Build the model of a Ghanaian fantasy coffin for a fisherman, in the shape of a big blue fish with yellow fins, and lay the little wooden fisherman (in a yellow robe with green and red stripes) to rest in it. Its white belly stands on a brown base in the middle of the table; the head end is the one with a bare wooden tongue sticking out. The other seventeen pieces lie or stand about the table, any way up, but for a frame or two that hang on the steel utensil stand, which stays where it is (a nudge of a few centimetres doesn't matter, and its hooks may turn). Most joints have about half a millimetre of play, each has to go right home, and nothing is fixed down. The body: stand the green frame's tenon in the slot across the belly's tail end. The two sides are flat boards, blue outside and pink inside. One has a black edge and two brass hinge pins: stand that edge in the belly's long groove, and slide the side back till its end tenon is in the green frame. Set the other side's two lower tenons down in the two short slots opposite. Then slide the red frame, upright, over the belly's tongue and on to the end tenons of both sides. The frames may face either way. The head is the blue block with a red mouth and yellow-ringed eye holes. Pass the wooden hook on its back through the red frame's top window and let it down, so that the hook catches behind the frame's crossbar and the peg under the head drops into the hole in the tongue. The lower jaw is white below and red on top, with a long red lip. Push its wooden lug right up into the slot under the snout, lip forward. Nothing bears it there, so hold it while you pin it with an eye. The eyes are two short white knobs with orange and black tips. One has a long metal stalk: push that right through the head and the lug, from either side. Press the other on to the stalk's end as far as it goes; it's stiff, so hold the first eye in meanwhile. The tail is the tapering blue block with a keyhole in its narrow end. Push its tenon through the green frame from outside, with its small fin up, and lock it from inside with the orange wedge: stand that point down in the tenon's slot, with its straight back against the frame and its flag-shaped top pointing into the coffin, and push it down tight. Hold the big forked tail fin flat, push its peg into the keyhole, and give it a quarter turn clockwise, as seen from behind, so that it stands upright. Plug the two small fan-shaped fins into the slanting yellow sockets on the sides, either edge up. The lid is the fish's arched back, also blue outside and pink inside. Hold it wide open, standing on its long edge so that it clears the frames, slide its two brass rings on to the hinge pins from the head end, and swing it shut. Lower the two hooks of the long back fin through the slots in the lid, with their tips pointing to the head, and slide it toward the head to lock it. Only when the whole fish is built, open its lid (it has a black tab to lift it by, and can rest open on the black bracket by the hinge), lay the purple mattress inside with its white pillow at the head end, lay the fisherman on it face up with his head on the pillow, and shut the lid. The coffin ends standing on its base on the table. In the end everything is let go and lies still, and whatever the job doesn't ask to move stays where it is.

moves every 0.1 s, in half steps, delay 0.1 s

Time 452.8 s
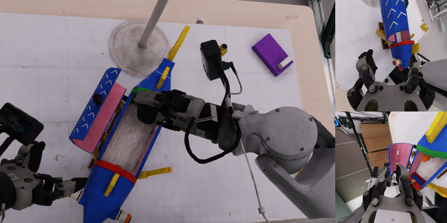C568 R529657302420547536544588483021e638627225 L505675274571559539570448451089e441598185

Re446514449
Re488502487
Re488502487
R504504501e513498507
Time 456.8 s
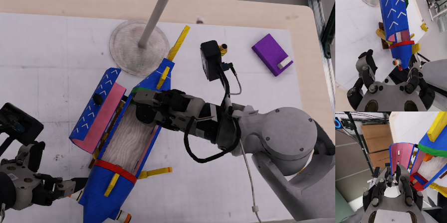C568 R529656302419546537542589481021e631629218 L505675274571559539570448451089e441598185

Re492502490
R504504501e513498507
Re492502492
R504502501e511498506
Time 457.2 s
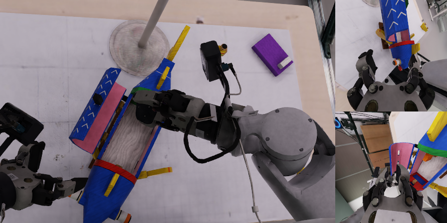C568 R529657302420547537543588482021e631629218 L505675274571559539570448451089e441598185

Re492502492
R503502503e512498509
Re492502492
R504504501e511498506
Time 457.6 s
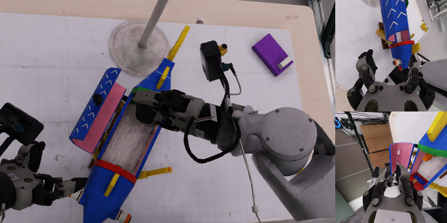C568 R529657302420547537543588482021e631629218 L505675274571559539570448451089e441598185

hold
R504502501
R503500503
hold
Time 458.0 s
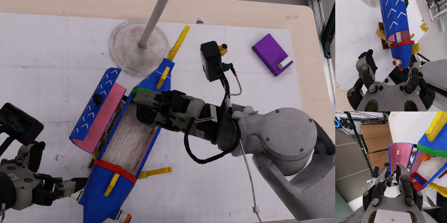C568 R529657302420547537543588481021e632629219 L505675274571559539570448451090e441598185

hold
R500496502504492493505
R498492502509484488505
R493486505514478483500
R493486503515474479500
R491482504515472477500
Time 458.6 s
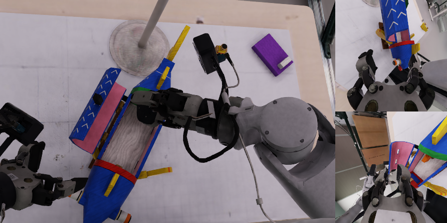C568 R528656301420552531551585490026e634628225 L505675274571559539570448451090e441598185

R490484506515472477500
R489484506517472477500
R490486506518472475500
R489486506515472477500
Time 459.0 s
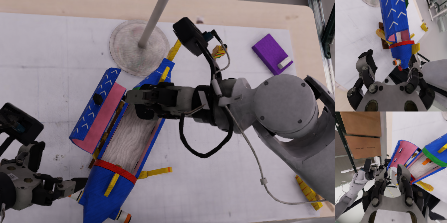C568 R526653301424562520564576510026e636625240 L505675274571559539570448451090e441598185

R489488506515474477500
R489490506515474477500
R485488505515472477500
R484488507515472477500
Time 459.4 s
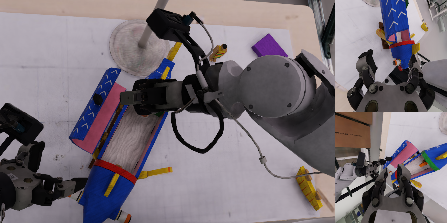C568 R524652300434574511573560533026e634619256 L505675274571559539570448451090e441598185

R484486507515472477500
R485488505517472479500
R485490505517472479500
R485492505515472477500
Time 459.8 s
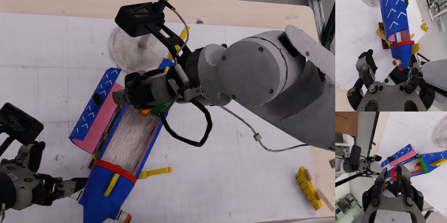C568 R521650300444583507572544553026e628611269 L505675274571559539570448451090e441598185

R485492505515472477500
R485492505515472477500
R485494505515472477500
R485496505515472479500
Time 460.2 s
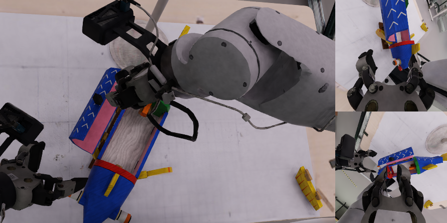C568 R519650300458591505565526571026e621603278 L505675274571559539570448451090e441598185

R487498503515472479500e460436544
R489500504515472477500e458428544
R492498510518472475500
R490498506515474481500
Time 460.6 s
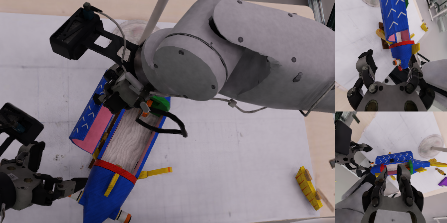C568 R517650300472596507552509585026e613592286 L505675274571559539570448451090e441598185

R489500504512478484500
R495500503506490489500e479460514
R497498503e491470512
R502498509
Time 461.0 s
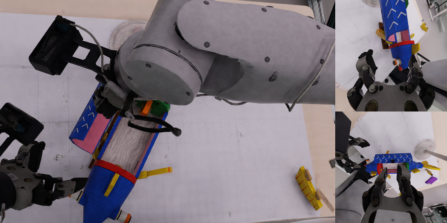C568 R516650299480598509542500591026e606586288 L505675274571559539570448451090e441598185

R501500504
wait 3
R497512503502498500500
R493524505
R494530501
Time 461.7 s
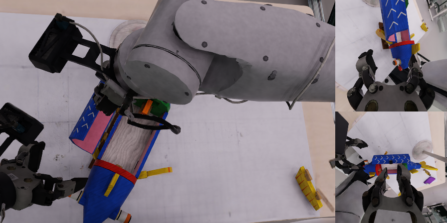C568 R515651301480597511542498591026e606585289 L505675274571559539570448451090e441598185

R494528499e495490503
R496522499e497484505
R501510504
R500508502502500502500
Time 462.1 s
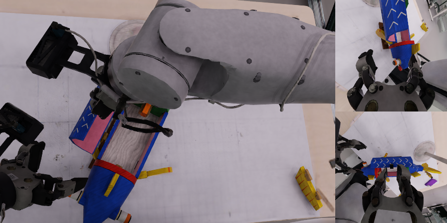C568 R515656301480597511541499591026e604584289 L505675274571559539570448451090e441598185

R496512499
R498516500e496494501
R498518500e493490503
R500510502
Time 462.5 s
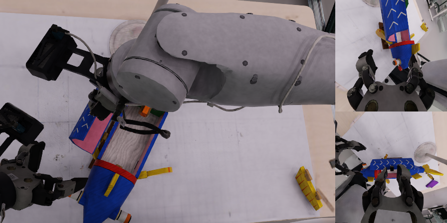C568 R514659301479597511541499591026e604584289 L505675274571559539570448451090e441598185

R500504500500498500495
R500500500500498500495
R500500500500500500495
R500500500498500500495
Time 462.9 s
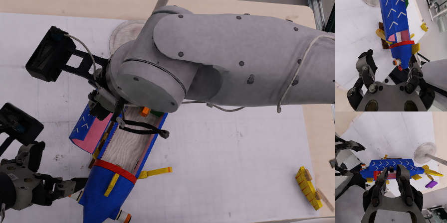C568 R514659301479597511541498591022e604583289 L505675274571559539570448451090e441598185

R500502500498500500495
R500500500500500500495
R498500498500500500495
R498500498500500500495
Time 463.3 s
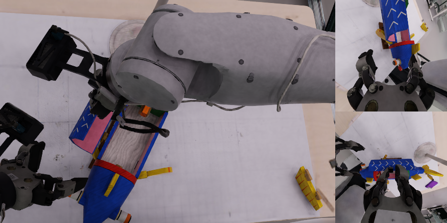C568 R514660301479597511541499591015e604583289 L505675274571559539570448451090e441598185

R500500498500500500495
R500500500500500500495
R500500500500500500495
R500500500500500500495
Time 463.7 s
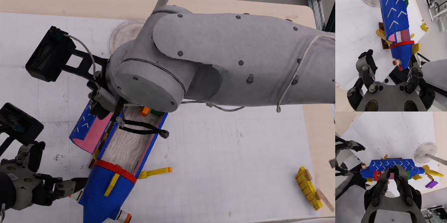C568 R514659301479597511541499591010e604583289 L505675274571559539570448451090e441598185

R500500500500500500495
R500500500500500500508
hold
hold
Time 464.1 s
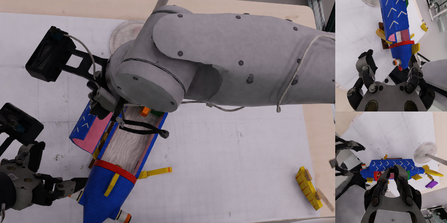C568 R514659301479597511541499591010e604583289 L505675274571559539570448451090e441598185

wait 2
R523494491503500507500
R546486479506500511500
R561492473505500513500
R564498471505500515500
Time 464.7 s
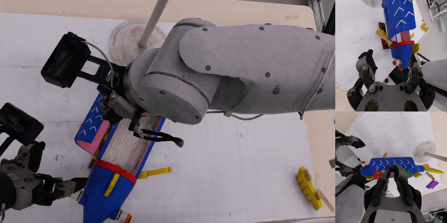C568 R519658299473595514541498591010e613584289 L505675274571559539570448451090e441598185

R568512472505500513500
R568520472505500513500
R566530471503500513500
R564538471504500511500
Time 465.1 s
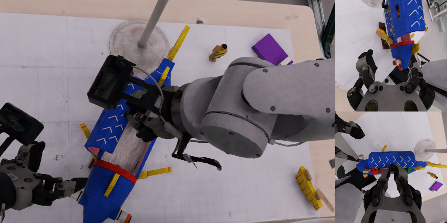C568 R528658295463591519540498591010e629586287 L505675274571559539570448451090e441598185

R559546474504500511500
R557552476502502511500
R552560479502502511500
R543558483502502511500
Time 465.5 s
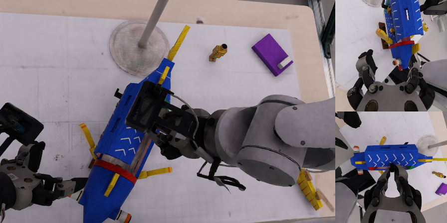C568 R539666290452585523540498592011e644590279 L505675274571559539570448451090e441598185

R529542488501502506500
R522536493501502504500
R515534495503500507500
R515534495
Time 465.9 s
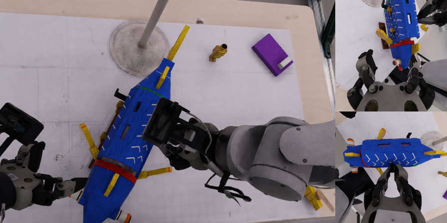C568 R543674288447581525540499591011e650593274 L505675274571559539570448451090e441598185

R511528498502502502500
R506522499501500504500
R506518499
R506512501
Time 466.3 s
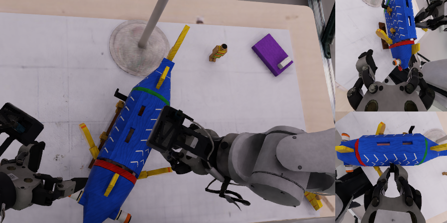C568 R545679287445579525540499592011e652595271 L505675274571559539570448451090e441598185

R504512501502502502500
R504516501
R504518501
R502510500
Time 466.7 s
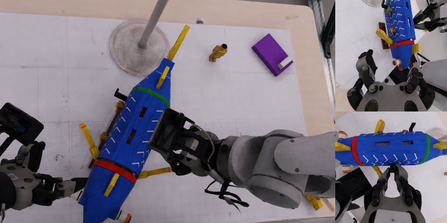C568 R545681287444578526541499591011e652596270 L505675274571559539570448451090e441598185

R502504502
hold
hold
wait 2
R502502502500500500516
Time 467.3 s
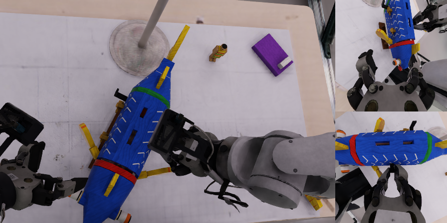C568 R546682287444578526541499591011e652596270 L505675274571559539570448451090e441598185

R500502502500500500516
R500500500500500500511
hold
R498498498
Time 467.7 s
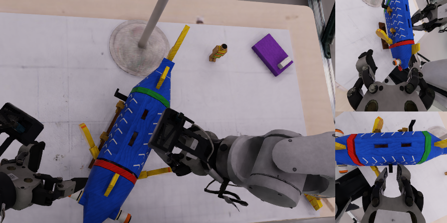C568 R546682288444579526541499591026e652596270 L505675274571559539570448451090e441598185

R499498496
R497498495
R506488493
R512478490
R518474492
R521474490
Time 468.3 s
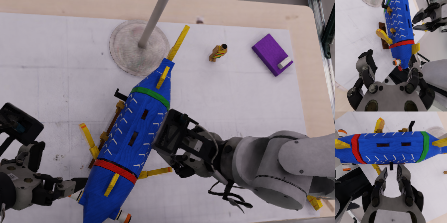C568 R547679287444578526541499591026e654595269 L505675274571559539570448451090e441598185

R521472490
R521472490
R511484494
R505494497
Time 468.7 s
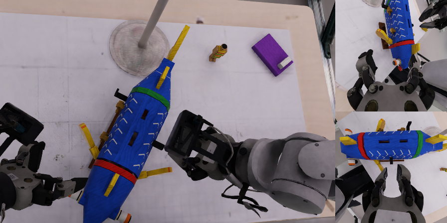C568 R551674285444578526541499591026e658592268 L505675274571559539570448451090e441598185

hold
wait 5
Re509518477
Re514538454
Re515546442
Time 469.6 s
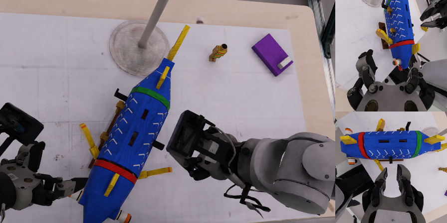C568 R551674285444579527540498592026e659593265 L505675274571559539570448451090e441598185

R501504496e511546439
R501504496e507546438
R501504496e504544437
R501504496e498544436
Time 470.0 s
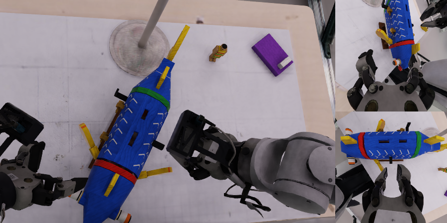C568 R551674286444578527540497592026e661602253 L505675274571559539570448451090e441598185

R499502496e494542435
R497502495e489542436
R497502495e484540435
R495502495e479538436
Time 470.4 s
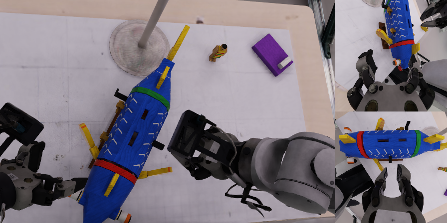C568 R552674286444579527540497592026e660611241 L505675274571559539570448451090e441598185

R495502495e477536436
R497500495e473534437
R497500497e469532436
R497500497e465530437
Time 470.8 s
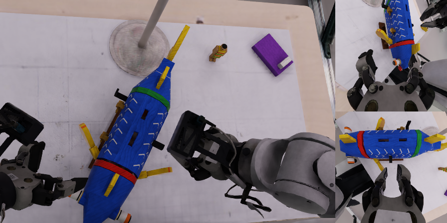C568 R552674285444579526540497592026e656617231 L505675274571559539570448451090e441598185

R495500497e460528438
R497500497e458524440
R497500497e454522441
R497500497e451518442
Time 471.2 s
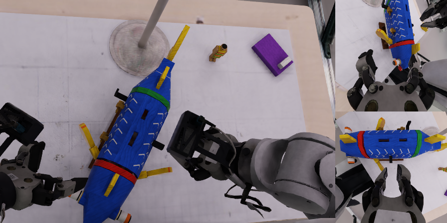C568 R552674285444579526540497592026e647623218 L505675274571559539570448451090e441598185

R497500497e447516443
R497500497e444514447
hold
hold
